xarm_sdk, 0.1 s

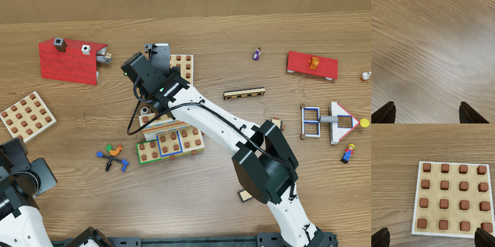R 462 92 132, 70 2 -71, 1 -100 -1, 64. L 173 379 180, 34 23 -91, 50 -87 -3, 46. Camera 34 36 906, 34 -1 -94, -3 -100 0
right.set_servo_cartesian([462.2, 92.3, 131.9, -178.9, -44.7, -0.2])
right.set_gripper_position(595)
left.set_servo_cartesian([172.6, 378.9, 179.9, -177.9, -24.4, 29.1])
left.set_gripper_position(428)

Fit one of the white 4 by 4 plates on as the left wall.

right.set_servo_cartesian([507.1, 95.8, 98.7, -177.6, -45.4, -2.7])
right.set_gripper_position(596)
left.set_servo_cartesian([173.3, 381.2, 175.4, -179.5, -24.6, 30.9])
left.set_gripper_position(433)
